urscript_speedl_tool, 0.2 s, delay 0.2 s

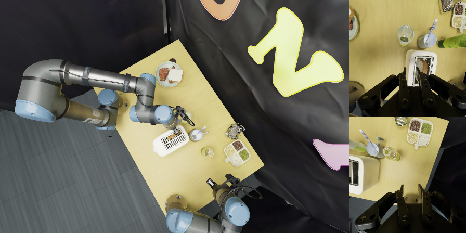R 207 863 -237, -1 100 1, 72 1 -70, 45. L -14 926 84, 11 99 -8, 56 -12 -82, 30. Camera 1158, 0 99 15, 100 0 0

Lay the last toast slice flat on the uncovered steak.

speedl(in_tool([0.000, 0.000, 0.000, 0.00, 0.00, 0.00]), a=5) # right
rq_move(125) # right
speedl(in_tool([-0.013, 0.035, -0.011, 0.07, -0.03, 0.07]), a=5) # left
rq_move(168) # left
